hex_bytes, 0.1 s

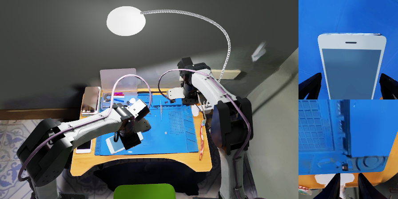R 182 794 416, 9 100 4, -3 -3 100, 23. L -91 806 252, -2 100 5, 44 5 -89, 78. Camera 834, 0 88 47, 100 0 0

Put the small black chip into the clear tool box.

8047FF7FD800800800BF97F37FF80C800800800000
